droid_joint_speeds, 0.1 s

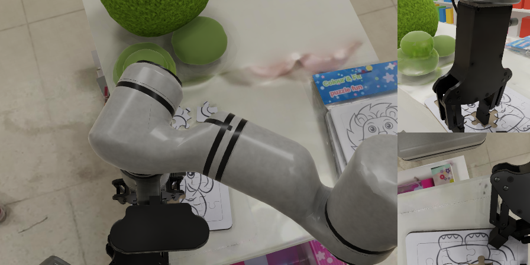R joints 109 114 -112 -19 -112 -88 61, 387 67 18, 8 2 -100, 21 98 4, 34. L joints 13 -108 107 116 115 45 -133, 344 66 13, 61 -65 -45, -73 -69 0, 0. Camera 125 79 839, 37 -12 -92, -30 -95 0

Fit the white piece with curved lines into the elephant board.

[0.00, 0.00, 0.00, 0.00, 0.00, 0.00, 0.00, 0.35, 0.00, 0.00, 0.00, 0.00, 0.00, 0.00, 0.00, 1.00]
